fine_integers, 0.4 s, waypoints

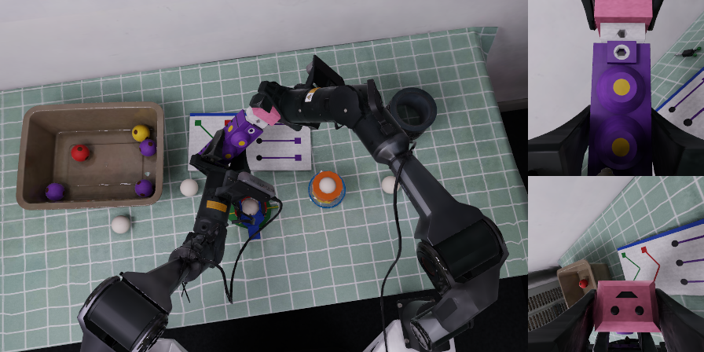R 439 -44 202, 34 57 -75, -34 -67 -66, 50. L 400 36 144, 93 -32 -16, -34 -66 -67, 49. Camera 123 6 1002, 22 -3 -97, -14 -99 0
43939,-4371,20219,-23613,5893,-2628,4959,39965,3638,14397,-19054,11293,-18374,4889

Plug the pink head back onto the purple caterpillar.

43580,-3508,19630,-23599,5864,-2589,3890,39962,3623,14399,-19056,11297,-18375,3829
